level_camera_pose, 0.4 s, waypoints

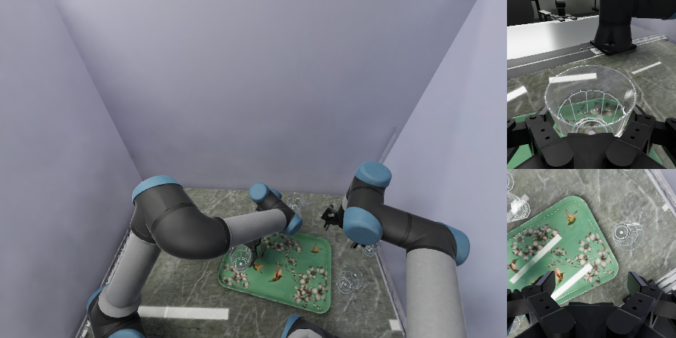R 289 678 370, -1 100 -3, 73 -1 -69, 85. L -41 882 381, -46 43 -77, -86 1 52, 77. Camera 980, 1 71 71, 100 -1 0
R572670343499600497573499431085 L490720345454543423414501552077

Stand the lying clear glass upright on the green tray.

L490721345453543423415499552060
